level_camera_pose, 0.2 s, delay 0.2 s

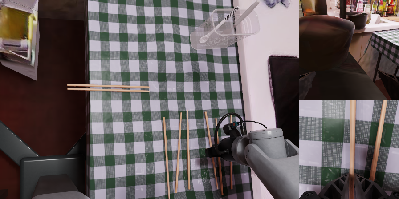R 484 840 -3, 0 100 0, 99 0 14, 5. L -389 679 68, 31 30 90, 95 -3 -32, 83. Camera 857, 31 94 16, 95 -31 0
R621710249500600500599500514005 L403670267531530590595497468083

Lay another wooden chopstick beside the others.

R621705249500600500599500514000
